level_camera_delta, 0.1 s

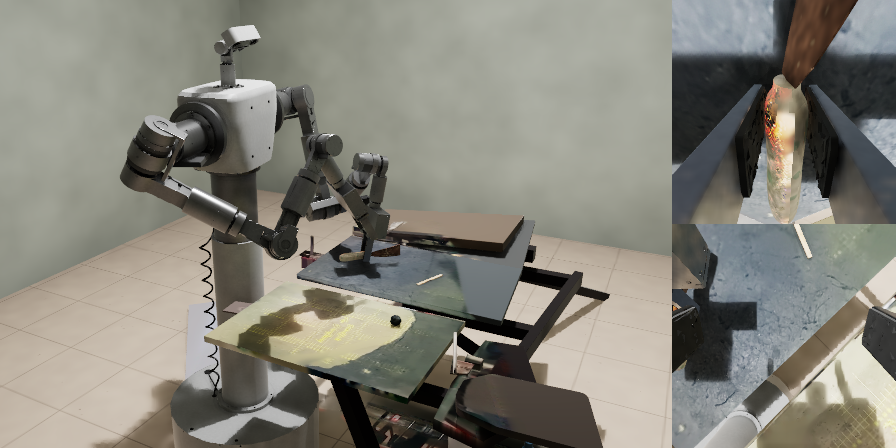R 94 685 1824, 48 87 15, 30 0 -95, 94. L 97 840 1988, -16 98 -6, 32 -1 -95, 20. Camera 876, 0 34 94, 100 0 0

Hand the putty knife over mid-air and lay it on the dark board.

R500500500500500500499 L500511501500500500480
